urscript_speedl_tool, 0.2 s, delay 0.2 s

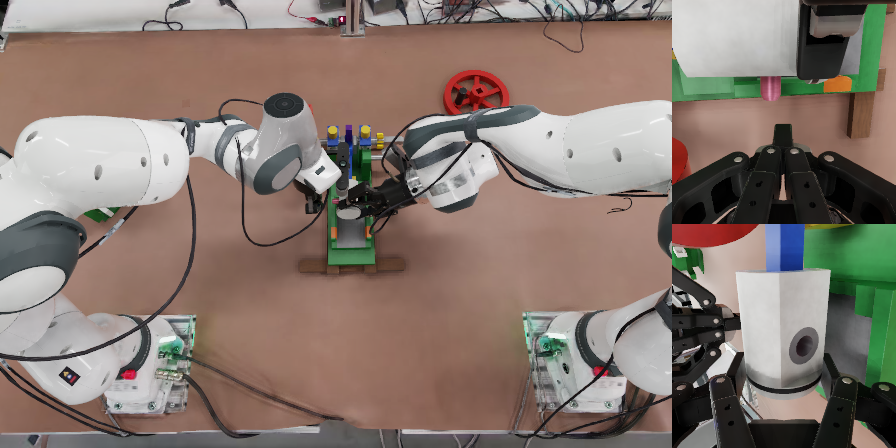R 9 918 353, -81 58 -10, 59 80 -9, 60. L -71 927 371, 9 98 -14, -1 -14 -99, 0. Camera 1042, -3 94 33, 100 3 0

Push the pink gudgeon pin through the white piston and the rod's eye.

speedl(in_tool([0.000, -0.002, 0.000, 0.00, 0.00, 0.00]), a=5) # right
rq_move(198) # right
speedl(in_tool([0.006, -0.001, 0.000, 0.00, 0.02, 0.02]), a=5) # left
rq_move(255) # left
